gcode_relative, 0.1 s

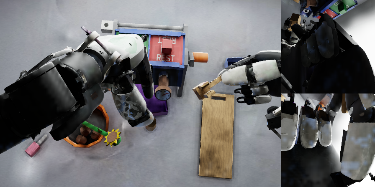R 478 -111 186, 20 95 22, -34 -15 93, 8, tips 44 89 65, 45 56 70, 27 74 5, 40 74 -9, 51 73 -27. L 381 31 285, -22 -87 -44, 89 0 -45, 37, tips 35 -105 71, 35 -41 72, 12 -75 5, 24 -76 -10, 38 -78 -26. Camera 229 24 890, 27 3 -96, 11 -99 0

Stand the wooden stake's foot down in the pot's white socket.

T1 G91 G1 X-14.8 Y10.7 Z3.5 A4.2 B5.9 C-2.5 S0.0
T2 G91 G1 X0.0 Y0.0 Z0.0 A0.0 B0.0 C0.0 S43.9
